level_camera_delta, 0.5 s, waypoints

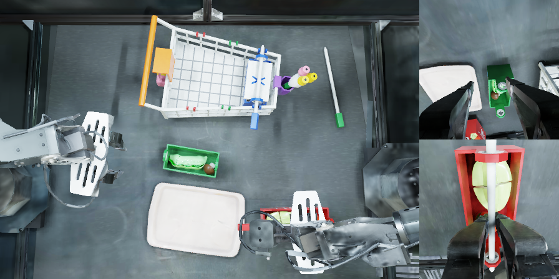R 200 767 -81, 3 100 1, -3 0 100, 5. L -180 725 55, 21 98 -3, 16 -1 99, 40. Camera 862, 1 99 14, 100 -1 0

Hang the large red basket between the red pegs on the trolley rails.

R493492499499500503495 L500500500500500500501
